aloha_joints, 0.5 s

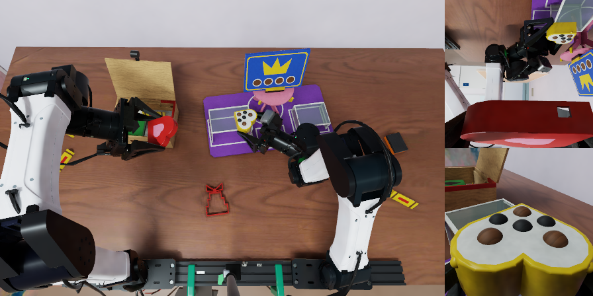R joints 12 130 41 81 -45 -8, 410 -45 83, 55 83 -11, 84 -55 5, 72. L joints 11 97 88 -91 56 -78, 297 171 266, 8 -83 -55, 100 9 0, 68. Camera 67 36 793, 35 -1 -94, 0 -100 1
[0.193, 1.690, 1.534, -1.589, 0.978, -1.366, 0.72, 0.217, 2.264, 0.708, 1.410, -0.779, -0.145, 0.75]

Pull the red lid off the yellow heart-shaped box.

[0.144, 1.640, 1.473, -1.478, 0.941, -1.201, 0.29, 0.218, 2.267, 0.703, 1.421, -0.778, -0.145, 0.90]
